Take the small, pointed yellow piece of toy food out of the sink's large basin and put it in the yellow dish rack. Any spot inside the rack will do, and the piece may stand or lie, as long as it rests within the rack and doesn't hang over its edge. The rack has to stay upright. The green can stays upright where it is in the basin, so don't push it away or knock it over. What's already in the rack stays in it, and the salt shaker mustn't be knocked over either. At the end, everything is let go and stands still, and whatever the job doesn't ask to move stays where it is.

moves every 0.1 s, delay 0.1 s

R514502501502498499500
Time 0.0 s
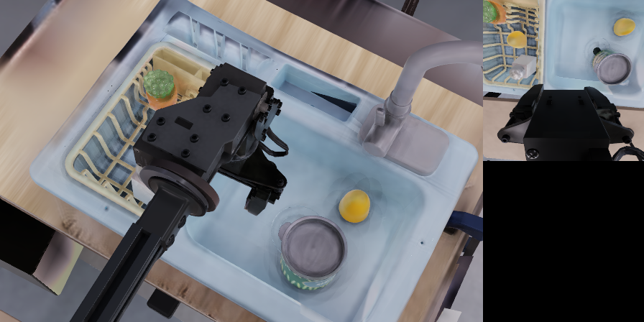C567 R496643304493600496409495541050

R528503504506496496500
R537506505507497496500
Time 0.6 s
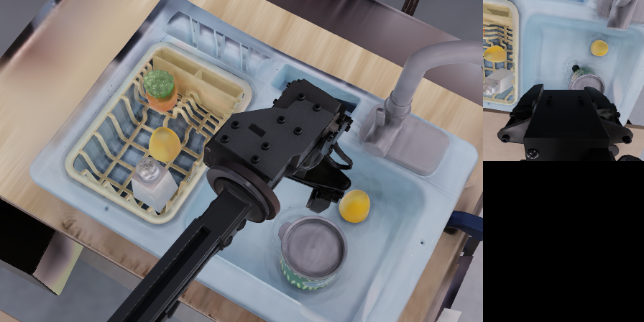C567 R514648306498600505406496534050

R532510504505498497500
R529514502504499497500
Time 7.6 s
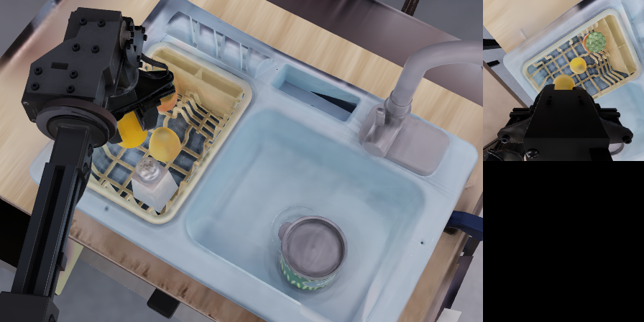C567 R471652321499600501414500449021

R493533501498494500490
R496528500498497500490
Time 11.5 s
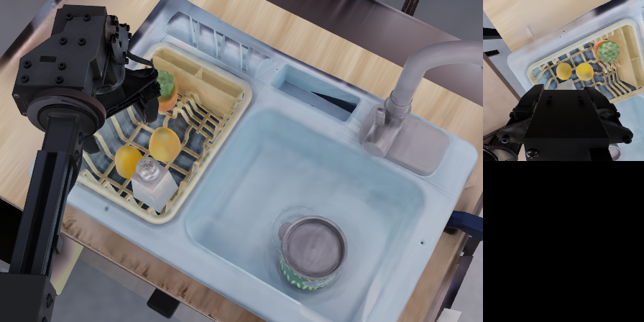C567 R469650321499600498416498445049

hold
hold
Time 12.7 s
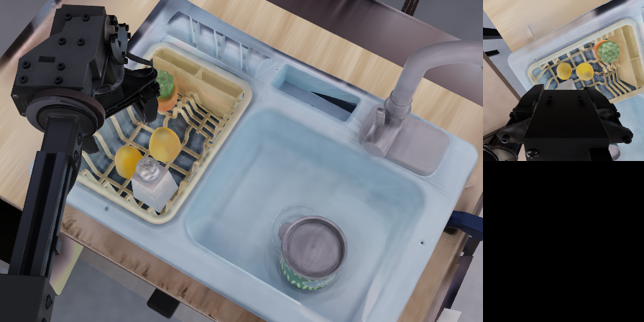C567 R469650321499600498416498445049

done
